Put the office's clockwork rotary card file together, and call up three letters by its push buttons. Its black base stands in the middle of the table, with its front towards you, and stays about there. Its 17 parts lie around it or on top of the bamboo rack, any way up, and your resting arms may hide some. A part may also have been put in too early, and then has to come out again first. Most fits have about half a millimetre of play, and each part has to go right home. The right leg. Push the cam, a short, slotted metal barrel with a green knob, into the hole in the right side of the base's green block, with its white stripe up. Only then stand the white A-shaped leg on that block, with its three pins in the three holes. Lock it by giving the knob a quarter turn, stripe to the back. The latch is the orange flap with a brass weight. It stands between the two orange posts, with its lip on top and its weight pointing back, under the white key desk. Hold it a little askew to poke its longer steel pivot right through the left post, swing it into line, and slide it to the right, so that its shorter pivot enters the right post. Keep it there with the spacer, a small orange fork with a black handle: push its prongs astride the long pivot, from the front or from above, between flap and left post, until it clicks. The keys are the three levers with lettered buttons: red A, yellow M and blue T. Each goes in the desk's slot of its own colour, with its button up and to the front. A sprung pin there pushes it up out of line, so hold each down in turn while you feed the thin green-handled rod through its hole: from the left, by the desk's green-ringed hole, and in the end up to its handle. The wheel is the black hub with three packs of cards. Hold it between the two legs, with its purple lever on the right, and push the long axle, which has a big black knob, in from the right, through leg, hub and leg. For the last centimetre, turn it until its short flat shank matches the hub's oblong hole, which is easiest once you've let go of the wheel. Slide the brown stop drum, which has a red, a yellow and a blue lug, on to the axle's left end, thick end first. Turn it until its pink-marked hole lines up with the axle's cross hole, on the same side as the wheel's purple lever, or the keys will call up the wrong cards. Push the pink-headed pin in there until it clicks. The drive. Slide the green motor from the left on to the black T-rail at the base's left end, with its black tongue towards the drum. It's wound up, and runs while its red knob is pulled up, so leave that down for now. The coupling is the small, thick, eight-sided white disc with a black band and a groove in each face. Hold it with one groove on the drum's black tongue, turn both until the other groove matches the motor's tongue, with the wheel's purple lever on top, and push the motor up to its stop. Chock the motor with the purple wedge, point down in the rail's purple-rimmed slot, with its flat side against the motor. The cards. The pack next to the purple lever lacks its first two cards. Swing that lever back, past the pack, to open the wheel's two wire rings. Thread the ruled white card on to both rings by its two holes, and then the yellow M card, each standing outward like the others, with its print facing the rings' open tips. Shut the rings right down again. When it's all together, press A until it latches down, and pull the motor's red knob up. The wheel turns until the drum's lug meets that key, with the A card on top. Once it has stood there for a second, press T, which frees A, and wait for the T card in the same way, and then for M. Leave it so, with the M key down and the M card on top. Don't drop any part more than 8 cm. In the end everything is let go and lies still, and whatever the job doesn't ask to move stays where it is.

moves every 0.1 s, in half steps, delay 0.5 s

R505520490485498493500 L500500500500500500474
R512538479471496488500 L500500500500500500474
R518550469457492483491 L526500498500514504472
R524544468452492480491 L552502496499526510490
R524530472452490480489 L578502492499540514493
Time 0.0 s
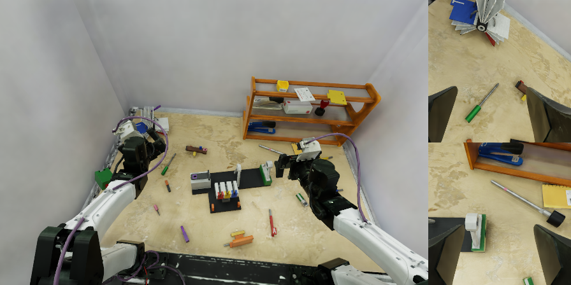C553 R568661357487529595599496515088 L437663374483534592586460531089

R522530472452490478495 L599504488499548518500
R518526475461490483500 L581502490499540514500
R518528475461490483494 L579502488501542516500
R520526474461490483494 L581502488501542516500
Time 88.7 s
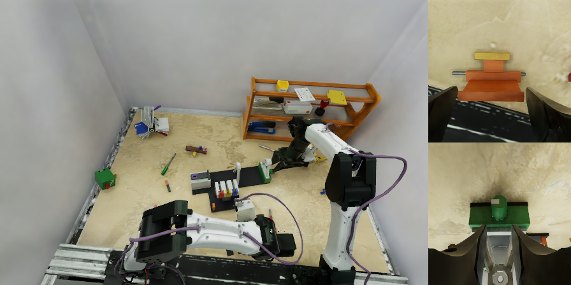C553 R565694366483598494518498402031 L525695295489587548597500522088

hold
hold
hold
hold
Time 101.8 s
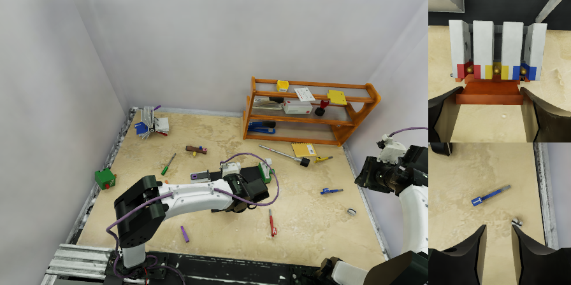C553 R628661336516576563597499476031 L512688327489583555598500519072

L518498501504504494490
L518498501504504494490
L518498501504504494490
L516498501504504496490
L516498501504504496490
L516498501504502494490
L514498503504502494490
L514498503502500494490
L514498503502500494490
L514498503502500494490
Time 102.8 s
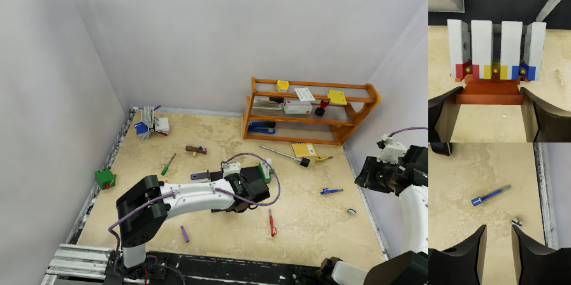C553 R628661336516576563597500476031 L513688327488583555598502518072

L514498503502500494490
L514498503502500494490
L514498503502500494490
L514498503502500494490
L514498503502500494490
L514498503502500494490
L508498501502500494490
L502498502502500494490
L496498500502500494490
L492498501502500494490
L492498501
L492498501
L488500501
L486500501
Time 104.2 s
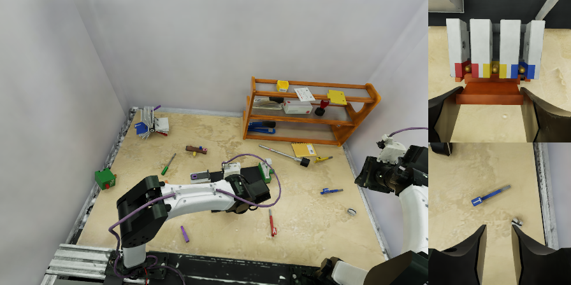C553 R628661336516576563597500476031 L513688327488582556598502517072

L488500501
L486500501
L488500501
L488500501
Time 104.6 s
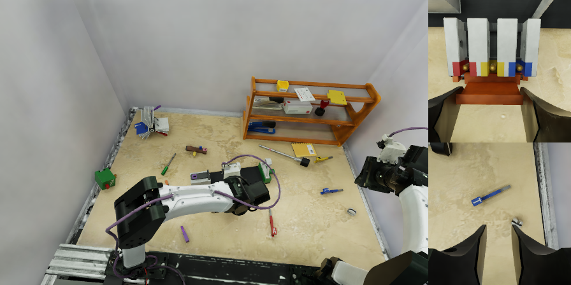C553 R628661336516576563597500476031 L513688327491581558599500516072

L490500499
L490500497
L490500497
L490500497
L490500497
L492500497
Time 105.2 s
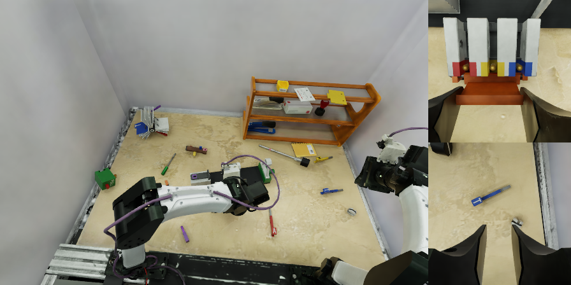C553 R628661336516576563597500476031 L513688327492581558599499516072

L492500497
L492500497
L492500497
L492500497
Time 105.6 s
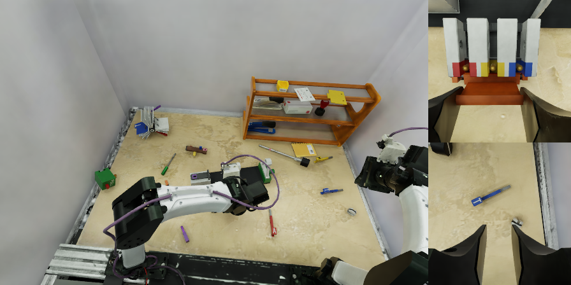C553 R628661336516576563597500476031 L513688327492582557599498516072

L492500497
L494500496496496502490
L496500498496496502490
L498500498496496502490
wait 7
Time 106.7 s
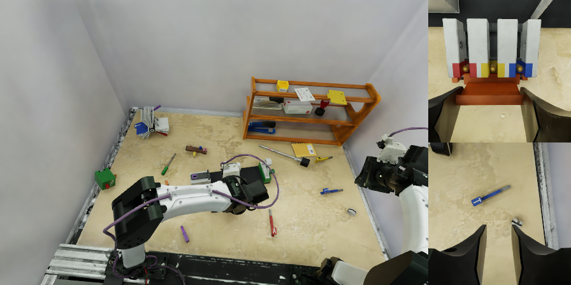C553 R628661336516576563597500476031 L513688327493582557599498516072

L504498500
L508498501500498500490
L512498501
L516498501502500498490
L516498501
L514498501
L514498501
L512498501
L512498501
L510500503
L510498503
L508498503
L508498503
L508498503
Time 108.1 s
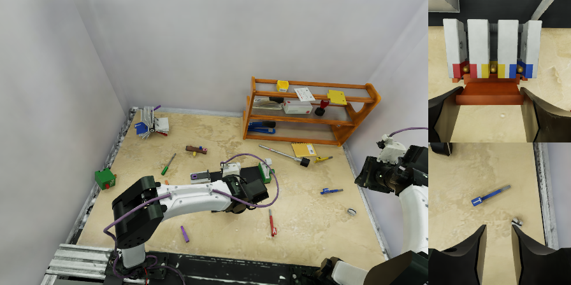C553 R628661336516576563597500476031 L513688327492583556599498516072

L508498503
L508498503
L508498503
L508498503
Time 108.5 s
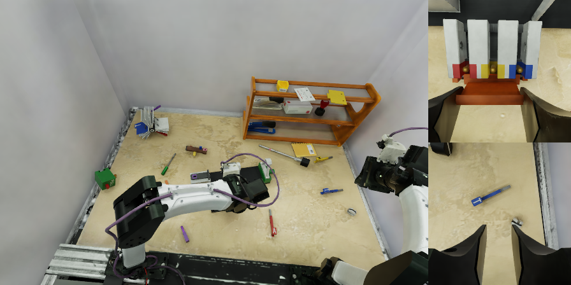C553 R628661336516576563597500476031 L513688327492583556599499517072

L508500503
L508500503
L504500502
L500500500
L502500500
L506500502
L510500501
L514498503
L514498503
L512498503
L512498503
L512498503
L512498503
L512498503
L512498503
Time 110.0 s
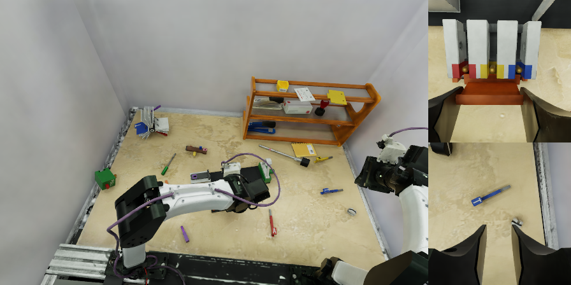C553 R628661336516576563597500476031 L513688327491583555599500517072

L510500501
L506500502
L506500502
L504500502
L504500502
L506500502
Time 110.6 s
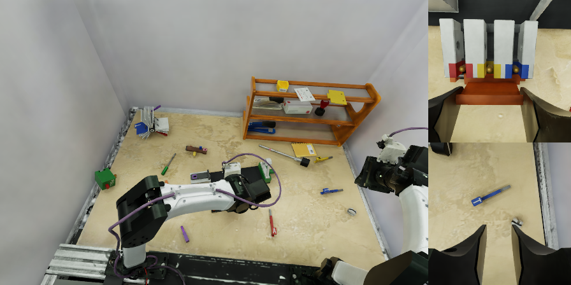C553 R628661336516576563597500476031 L514688327491582556598499517072

L504500502
L504500502
L504500502
L504500502
L504500502
L502500502
L500500500500500500490
L500500500500500500515
L500500500500498500515
L500500500500498500513
L490502497496498504500
L488502497496498506500
L488502497496498506500
L488502497496498506500
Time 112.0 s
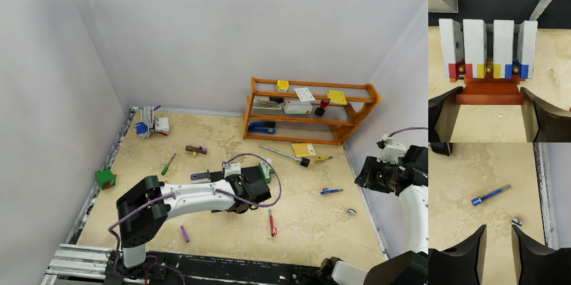C553 R628661336516576563597500476031 L515688328492582557599498517079

L485488485496498506500
L480474473495496508500
L487460467497498508500
L493450460496502506500
L491460467496504506500
L490472477
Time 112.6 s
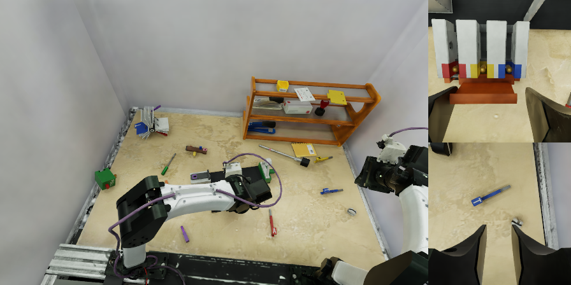C553 R628661336516576563597500476031 L516688328493582557598496517087

L487478485
L487482487
L487482487
L487482487
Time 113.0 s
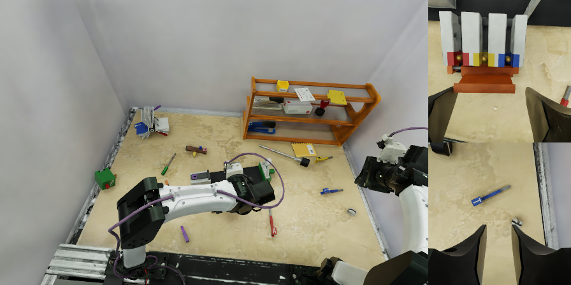C553 R628661336516576563597500476031 L517684325492582556598497518087

L487484489
L487488493
L480500496499500508500
L472518498497500514500
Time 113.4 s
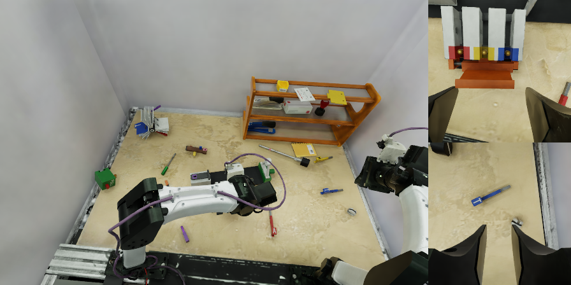C553 R628661336516576563597500476031 L517683324491582556598497519087

L472524498495500516500
L474522498497500514500
L476522500497500514500
L482520499497500510500
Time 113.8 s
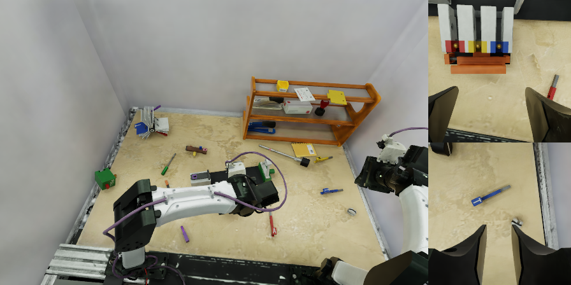C553 R628661336516576563597500476031 L519678323497582558598491517087

L488516501499500508500
L494512500
L498510502
L500508502
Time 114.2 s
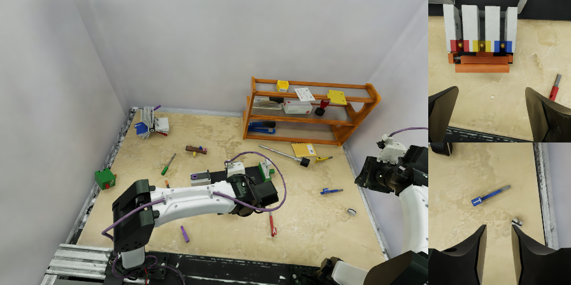C553 R628661336516576563597500476031 L518679323495582557598494517087

L500504502
hold
hold
hold
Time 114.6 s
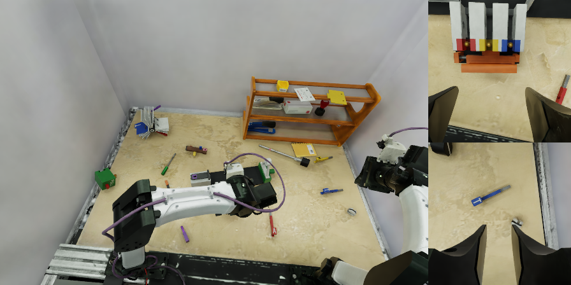C553 R628661336516576563597500476031 L516680322492583556598498517087

hold
hold
hold
hold
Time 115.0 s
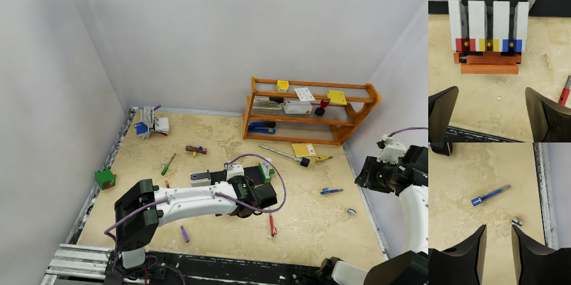C553 R628661336516576563597500476031 L516681322491583556598499517087

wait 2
L475474510506496504477
L447450516509494507477
L428430524515490507460
L418412528518490503475
L410420529520490500479
L404438527520490502495
L410460525516490505500
L412474525517490507500
